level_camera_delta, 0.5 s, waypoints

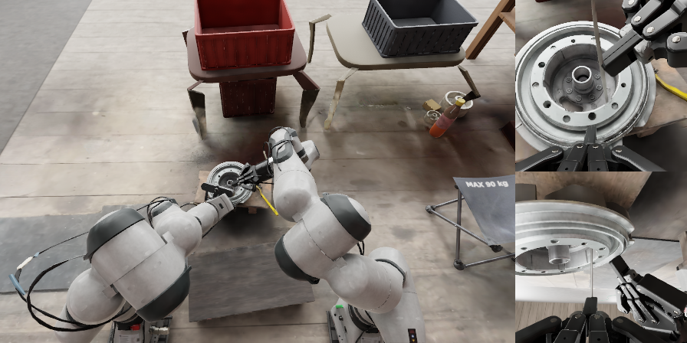R -81 975 580, -86 50 -14, 16 0 -99, 3. L -119 1041 538, 22 74 64, 95 -1 -31, 0. Camera 1177, 1 84 55, 100 -1 0

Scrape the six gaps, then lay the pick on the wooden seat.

R501484494500500500497 L497505499499499502501
